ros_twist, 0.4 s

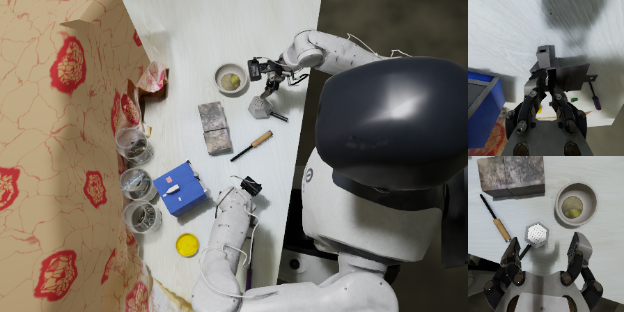R 294 -394 143, 54 20 -82, 35 -94 1, 100. L 287 78 37, 0 0 -100, -88 48 0, 3. Camera 269 191 1206, 6 -27 -96, -98 -20 0

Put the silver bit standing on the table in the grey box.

right_twist: {linear: {x: 0.000, y: 0.000, z: 0.000}, angular: {x: 0.00, y: 0.00, z: 0.00}}
right_gripper: {position: 0.100}
left_twist: {linear: {x: -0.002, y: 0.000, z: 0.001}, angular: {x: 0.00, y: 0.00, z: 0.00}}
left_gripper: {position: 0.018}
